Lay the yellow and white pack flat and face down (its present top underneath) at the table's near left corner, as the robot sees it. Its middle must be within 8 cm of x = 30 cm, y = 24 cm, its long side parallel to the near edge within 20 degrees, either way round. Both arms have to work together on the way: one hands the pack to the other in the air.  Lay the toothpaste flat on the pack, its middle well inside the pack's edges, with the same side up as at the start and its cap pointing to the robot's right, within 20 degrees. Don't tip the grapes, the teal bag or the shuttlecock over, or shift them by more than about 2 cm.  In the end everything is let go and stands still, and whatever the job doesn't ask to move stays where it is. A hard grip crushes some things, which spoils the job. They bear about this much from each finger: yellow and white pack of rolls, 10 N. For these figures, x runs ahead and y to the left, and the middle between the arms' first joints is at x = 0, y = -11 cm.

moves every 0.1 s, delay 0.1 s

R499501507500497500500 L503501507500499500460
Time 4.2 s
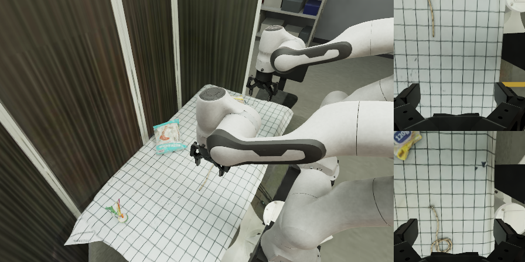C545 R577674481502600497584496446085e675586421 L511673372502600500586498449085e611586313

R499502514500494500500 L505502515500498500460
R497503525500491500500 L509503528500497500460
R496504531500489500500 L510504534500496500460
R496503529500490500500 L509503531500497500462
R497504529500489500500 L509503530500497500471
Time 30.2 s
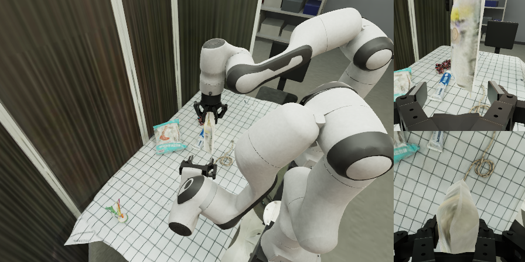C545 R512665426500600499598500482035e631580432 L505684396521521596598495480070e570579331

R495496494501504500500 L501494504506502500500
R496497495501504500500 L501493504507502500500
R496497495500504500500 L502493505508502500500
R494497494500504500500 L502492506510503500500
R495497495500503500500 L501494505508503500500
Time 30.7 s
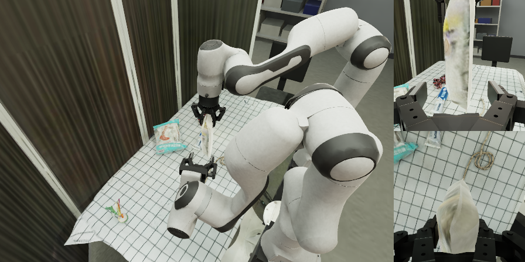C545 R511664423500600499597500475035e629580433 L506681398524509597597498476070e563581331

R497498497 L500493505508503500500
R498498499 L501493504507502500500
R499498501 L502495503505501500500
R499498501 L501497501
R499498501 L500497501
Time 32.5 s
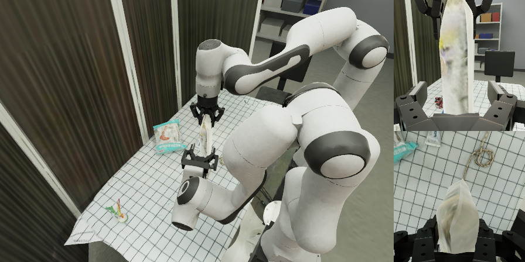C545 R510663422500600499596500474035e628581434 L508677410521500598598500479070e563581333

L502500518
L502500514
L502501512
L502501511
L501501509
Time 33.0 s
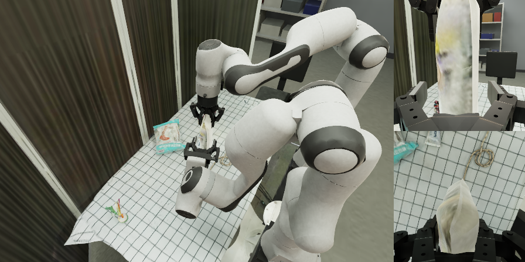C545 R510663422500600499596500474035e628581434 L509677417521500598598499479070e564580335

L501501507
L501501505
L501500506
L501501507
L500501506
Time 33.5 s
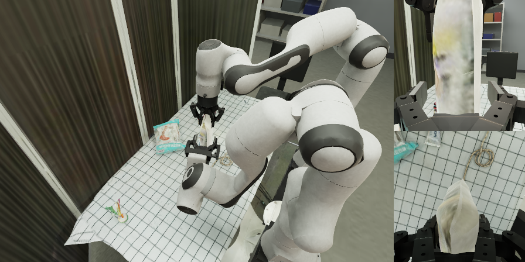C545 R510663422500600499596500474035e628581434 L510677420521500598598499479070e565580336

L500501503500499500468
L499500500500499500468
L500501500499500500471
L500501500499500501480
L500500500500500500489
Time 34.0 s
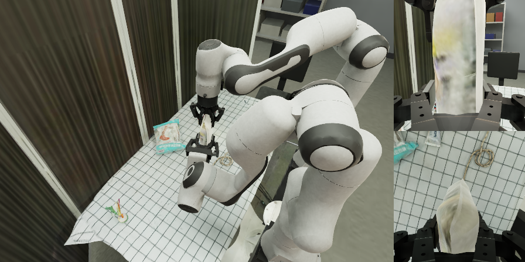C545 R510663422501600499596499474035e628581434 L509677420520501598598500480039e565580336

hold
hold
hold
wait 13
R500501501500501500527
R500501501500501500527
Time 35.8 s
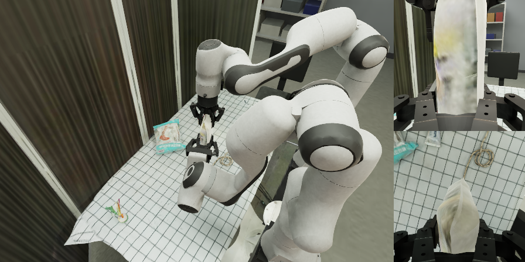C545 R509663422500600499596500473043e628581434 L510677420521500598598499479037e565580336

R500501501500500500524
R502501500500500499514 L498500499
R502500500500500499505 L497500499
R502500500 L498500500
hold
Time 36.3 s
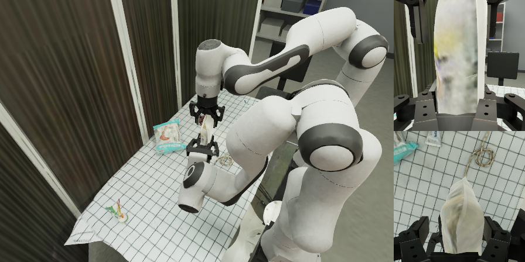C545 R510663422500600499596500473061e628581434 L510677420520500598598499480037e565580336

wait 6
R500499500
R500489500 L500502499
R500479500 L500503499
R500470505 L499510497499501500500
R501469511 L499515495
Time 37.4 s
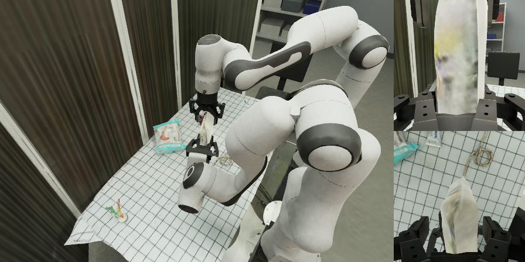C545 R510656422500600499596500473061e628581434 L509678420520500598598499480037e563581336

R501487523500501500500 L498516490495503500500
R501503532 L498513487492505500500
R501512526500501500500 L498506489493505500500
R499512523 L498503489493505499500
R500513524500501501500 L500504487491506499500
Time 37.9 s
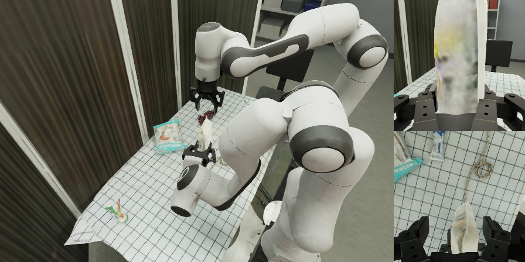C545 R510655436501600499596499470061e629580435 L508685415528512595596494472037e561581336

R500518534501502501500 L497503485489506499500
R499512522 L498500490494504499500
R499510517 L500502491494504500500
R500511523501501500500 L500504488491505499500
R500518536500502500500 L497503484489507499500
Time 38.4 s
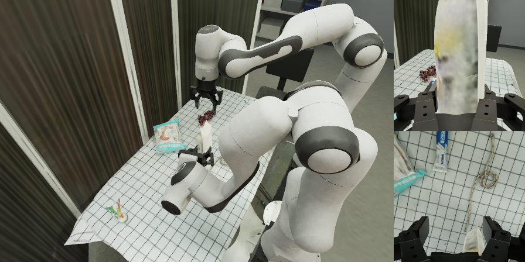C545 R510661447501600500595499468061e628581437 L507686410536525590593489466037e562581335

R498513522 L498500490494504499500
R498511518501500501500 L499502490494504499500
R500511522502501501500 L500504488491505499500
R501518534 L497503484489507499500
R499513522 L498500490494504499500
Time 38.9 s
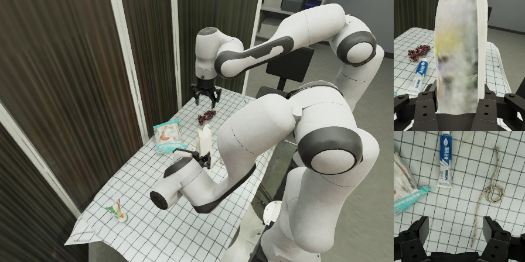C545 R510670463500600499594499465061e625581442 L506687403545538581589481460037e563581335

R498514516500501500500 L500502489494504499500
R500517517 L499505487491506499500
R500525526501502501500 L496504485489507499500
R498531524 L496502486489507499500
R499530516 L499504485489507498500
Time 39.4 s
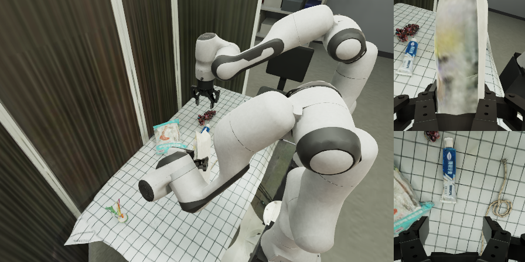C545 R509682472500600499593500463061e621583448 L505689397553550569585472455037e561581335

R500532513 L498503485489507499500
R499533516501501500500 L497503485490507499500
R499533516 L498504485490506498500
R498532515501501501500 L498504485489506498500
R499519509 L498502491494504499500
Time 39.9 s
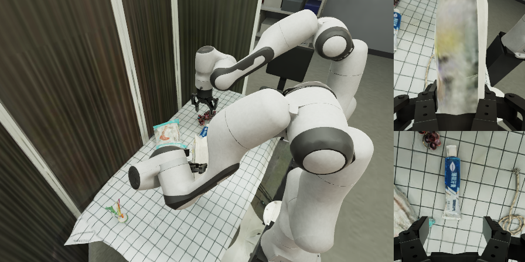C545 R509698479500600499592500462061e616586455 L503691390561559553579461453037e559582336

R500520508 L499502491494505499500
R500524510500501500500 L500506487491506499500
R499536514 L498508484488507499500
R498538511 L499511484489507498500
R498534506 L502517481488508498500
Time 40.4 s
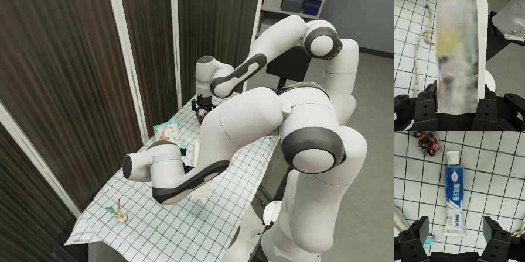C545 R510712484500600498592499461061e611590461 L503694384566565537574452452037e555583337

R498527502 L502517483490506499500
R499522503 L502520483488507499500
R499517503 L504524478486508499500
R499508501 L502519484490507499500
R499503500 L502518486491506499500
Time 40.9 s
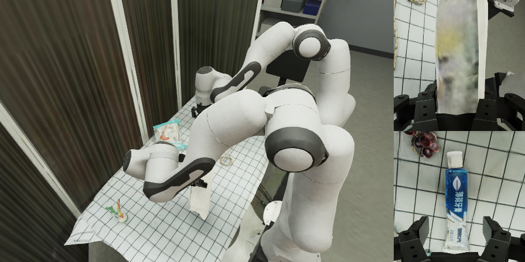C545 R509723484500600499592499461061e606594466 L505706375571568515566441454037e549586340

L502519479487508499500
R500499502 L503517484490506498500
L502520486491506498500
L502521479488508499500
L502516484490506499500
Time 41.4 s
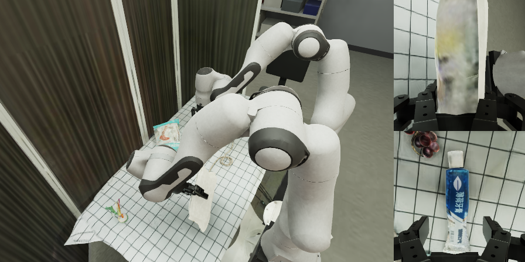C545 R509723485500600499592500461061e606595466 L507716365574567490559429460037e541590344

L502519487491505499500
L501517482489506499500
L502517483490507499500
L501516489492505499500
L500510488493504500500
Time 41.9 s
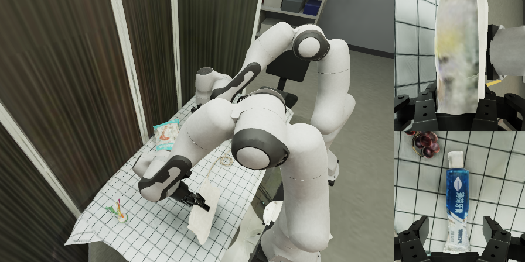C545 R509723485500600499592500461061e606595466 L508725359573563474554423467037e535595347

L501508488494504499500
L501508491495504499500
L500507493496503499500
L500504495497502500500
L500504494498502500500
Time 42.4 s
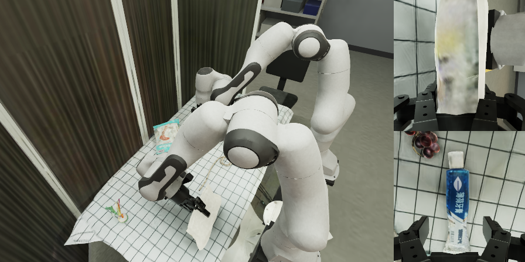C545 R509723485500600499592500461061e606595466 L508729355573559465552420471037e532598350

L500504494497502500500
L501506494497502499500
L501506494497502499500
L499502496
L499499498
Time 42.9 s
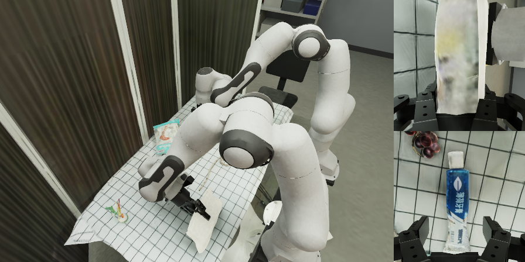C545 R509723485500600499592500461061e606595466 L508731354572557461551418473037e531599351

L499498499
L501499498
L501499498
hold
hold
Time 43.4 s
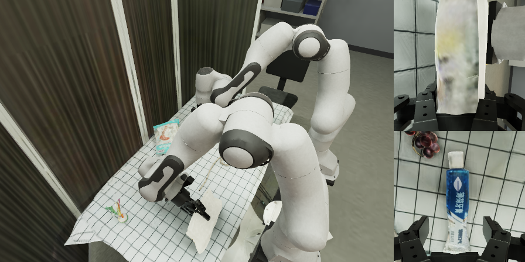C545 R509723485500600500592500460061e605596467 L508731353572557460551418473037e530600351

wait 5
R500506500501501500500 L500503500
R500513500 L500507500
R500525500 L500513500
R500531502 L501518500
R499529503500501500500 L500516501
R498522501 L499512501501500500500
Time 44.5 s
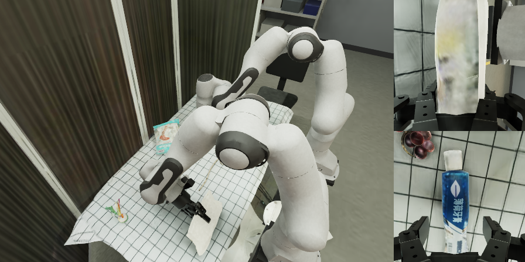C545 R510734485500600500591500459061e601599469 L509737353572557461550418473037e528602352

R497518500 L499504501
R498519501 L500500500
R498518502 L501497500500500500512
R498515501 L501495500500500500512
R498508500 L498495502500500500520
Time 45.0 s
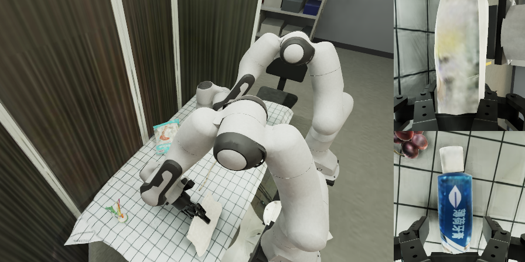C545 R510743485500600500591500459061e597603471 L509737353572558461551418472048e527603352

R499503500 L494496505500500500511
R498501501500500500471 L489499508500500499510
R499501501500500500471 L486500510
R499501500500500500474 L484502511
R499501500500500500484 L485501510
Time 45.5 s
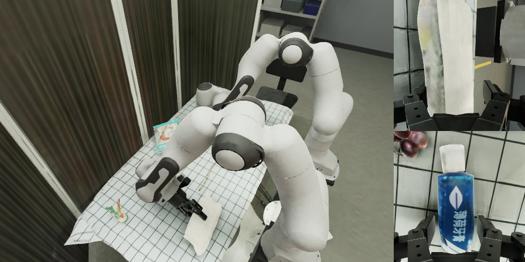C545 R510743485500600501591500459042e596604471 L503736356572558461550418472060e526604353

R499501500500500500490 L491500507
R499501500500500500490 L493501506
R500501500499500500490 L494502506
L492502507
L493501506
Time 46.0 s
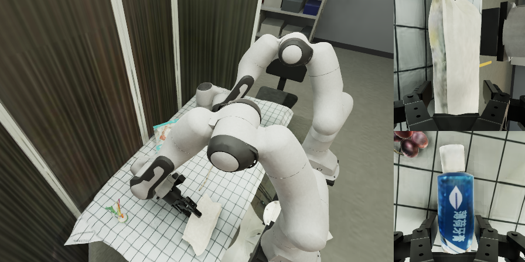C545 R510743485500600501591500459042e596604471 L498735358572558461550418472060e524607354

L495501504
L496501504
L495502505
L495502505
L497502504
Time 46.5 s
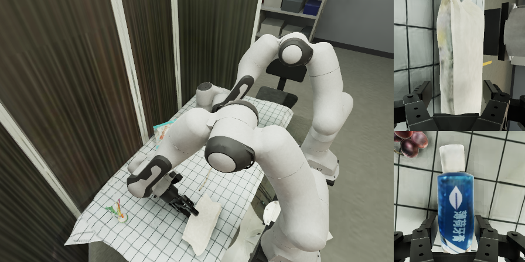C545 R510743485500600501591500459042e596604471 L495735360572557461550418472060e523608355

L500501502
L501501502
L500501502
L500501502
hold
hold
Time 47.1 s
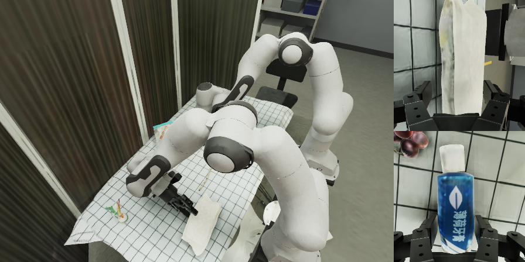C545 R510743485500600501591500459042e597604471 L495736360572557461550418472060e523608355

R500495500 L500492501
R500488500 L499483501
R500473499 L498464502
R501460499 L497452502
R503456490 L497445501500499501500
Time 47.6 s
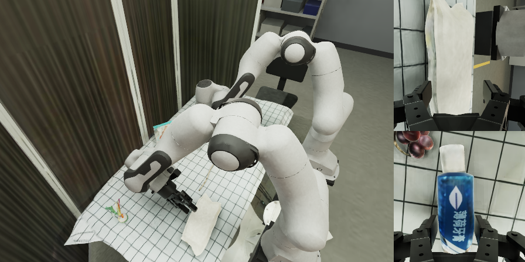C545 R509735485500600500591501459042e600600468 L494723361572557461550418472060e527604353

R503460483 L496446500
R502466467 L492456489501499503525
R501467459 L487464480502499506525
R502472459501500500490 L486479469503499507522
R502477467 L487488468504499508513
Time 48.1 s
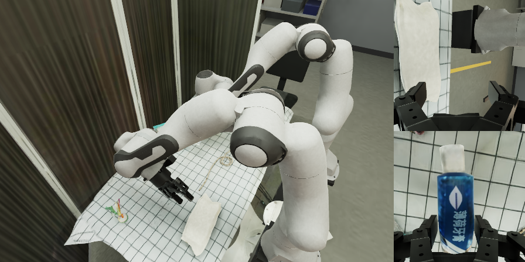C545 R509716468499600501591501460042e608591458 L488700353567565465558424471082e538593347

R502481473 L487495469503499508500
R502487482 L492496480502500505500
R502487479500501500490 L491494479502500505500
R502487474 L487494475503500507500
R502484466501500500490 L485492466504499509500
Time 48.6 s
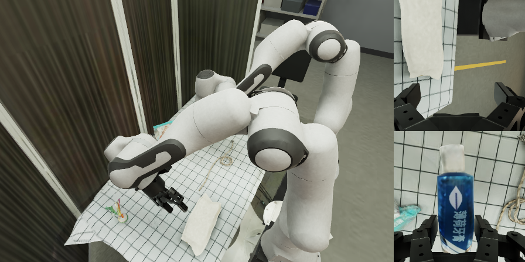C545 R508710457499600501591501459042e611588452 L482698342561573468566432468084e543589341

R502488477 L492493476503499506500
R502494479 L492495480502500506500
R501498475500501500490 L487496478502500507500
R501496463 L484492466504499508500
R501495474 L492493475503499505500
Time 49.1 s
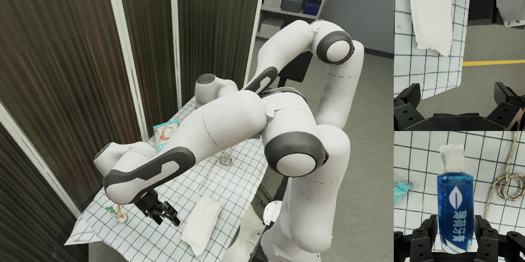C545 R508707440499600502591502459042e612586447 L475693326551583475575444466084e549586336

R502497480501501501490 L491495480502500506500
R501499475 L487495479502500507500
R501499462502500501490 L485491467504499509500
R501499474 L492493474503499505500
R500499480 L491495481502500505500
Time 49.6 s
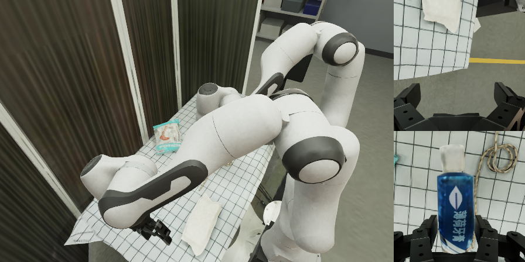C545 R509706426498600504591504458042e612586443 L470690314542589480581454465084e552584332

R499499476 L488496481502500506500
R499499463501501500490 L484492469504499509500
R501498474 L492493476503499505500
R500498479 L495496488502500503500
R499499475 L494499493501500503500
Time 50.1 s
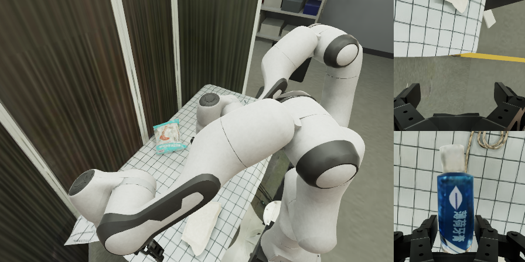C545 R508706414497600505590504457042e610587440 L465687305534593484585463464084e554583329

R499499463501500500490 L491497486502500504500
R500499475 L496497487502500503500
R499499480 L499498497
R499499475501501501490 L500500503
R500499462 L500501501
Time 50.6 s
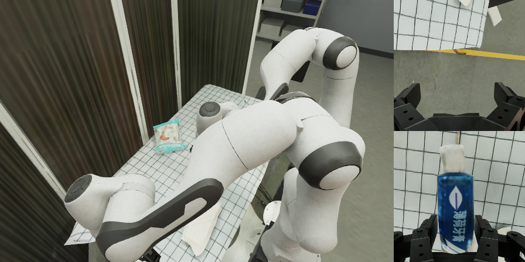C545 R508707399497600506590505456042e606589438 L463686301530594486587467463084e555583328

R501498474
R499501481
R497504477
R500506463501500500490
R500501474
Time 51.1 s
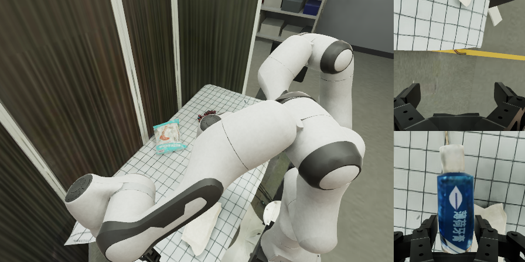C545 R508708382496600506590506456042e601592435 L463686301530594486587467463084e555583328

R498502481
R498506477
R500510464501500500490
R500505475
R497501484
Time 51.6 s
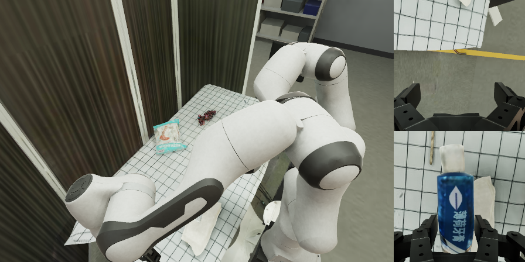C545 R508712368496600508589507456042e595597429 L463686301530594486587467463084e555583328

R497502485
R500506478501500500490
R501504481
R499500489
R498499494
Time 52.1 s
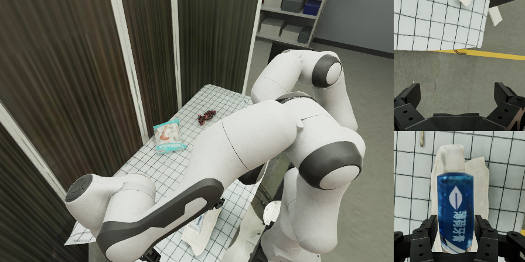C545 R508714360496600508589507456042e592600426 L463686301530594486587467463084e555583328

R499501494
R500501493
R500500493
R500499493
R499500494
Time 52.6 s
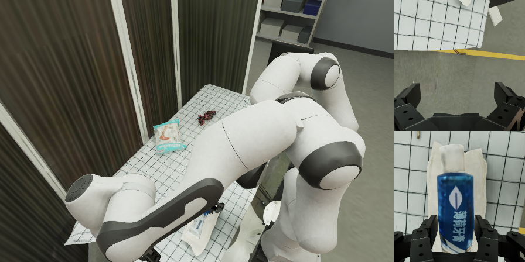C545 R508715356496600508589507456042e590602424 L463686301530594486587467463084e555583328

R499500495501501500490
R500499498
R500497500
R500497501
R500497501
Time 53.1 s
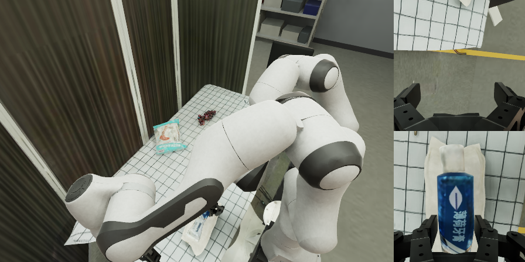C545 R507715355496599509589508455042e590603423 L463686301530594486587467463084e555583328

R501497500
R501498500
hold
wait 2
R500506501500499500490
R499513502500498501490
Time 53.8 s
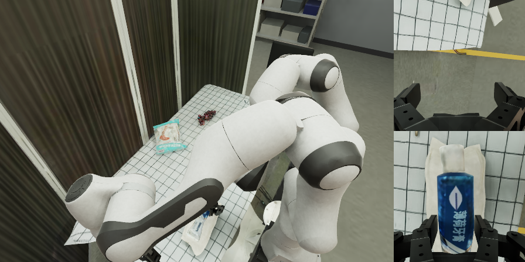C545 R508715355496599510589508455042e589603423 L463686301530594486587467463084e555583328

R497523502500497501490
R496527502
R496521501500498501490
R495514500
R497512500
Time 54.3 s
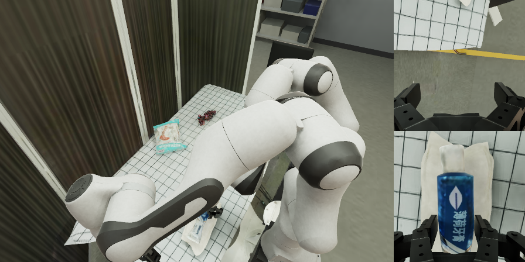C545 R507725356495599509591509459042e586607423 L463686301530594486587467463084e555583328

R498514500
R498509499
R497505499
R498505499
R498508500
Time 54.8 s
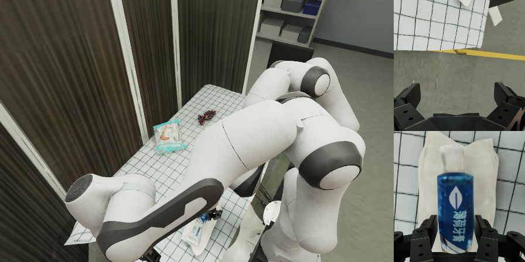C545 R507730357495599509591509459042e585608422 L463686301530594486587467463084e555583328

R498509500
R498507500
R498507500
R498505499
R498503499
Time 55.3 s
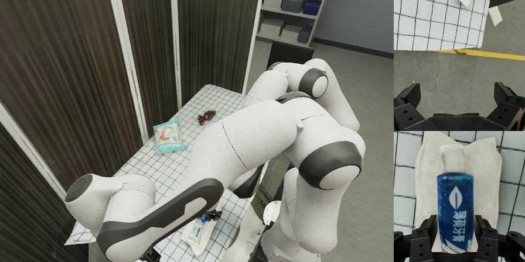C545 R507733357495599509591508459042e584610422 L463686301530594486587467463084e555583328

R498501499
hold
hold
hold
hold
R499500499500499500518
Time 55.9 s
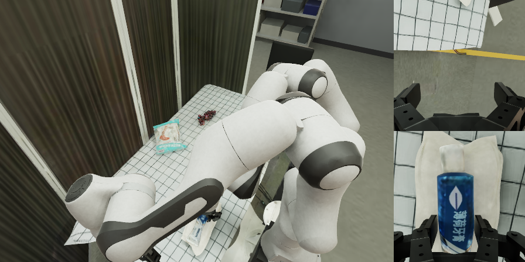C545 R506733357494599509591509459042e583610422 L463686301530594486587467463084e555583328

R500500499500499500518
R500500499500500500518
R500501500500500499509
R500497499
R500492499
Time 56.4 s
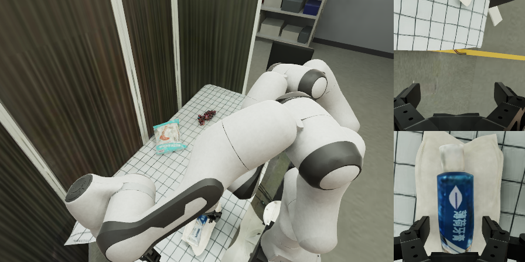C545 R506733357495599509591509459060e584609422 L463686301530594486587467463084e555583328

R501478497
R503467498
R504458500
R505458503499500499500
R505458509496500498525
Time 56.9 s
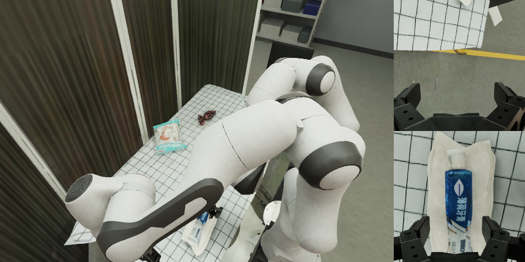C545 R506715356495600508591508459061e591602424 L463686301530594486587467463084e555583328

R505455515495500497525
R505453518495500496522
R505452516496500496513
R505464511496500497500
R504473509497500498500
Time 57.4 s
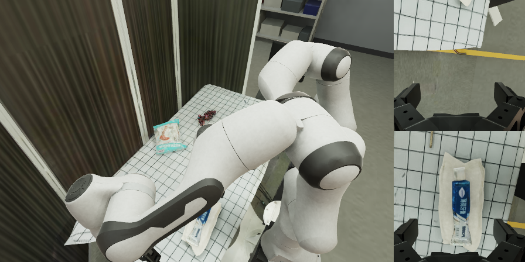C545 R507692364499600500591501458085e599594429 L463686301530594486587467463084e555583328

R503489504
R503498501
R503502499
hold
hold
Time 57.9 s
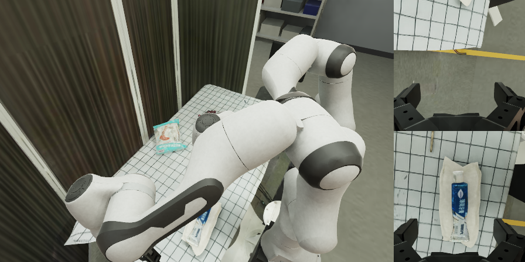C545 R507691364500600500591500458085e602592430 L463686301530594486587467463084e555583328

hold
hold
hold
hold
hold
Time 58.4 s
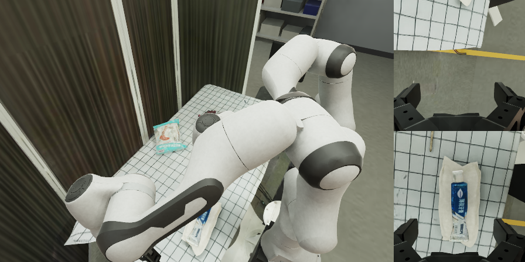C545 R507691364500600500591500458085e602592430 L463686301530594486587467463084e555583328

hold
hold
hold
hold
hold
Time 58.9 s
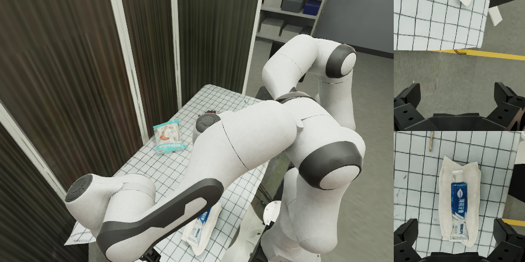C545 R508691364500600500591500458085e602592430 L463686301530594486587467463084e555583328

hold
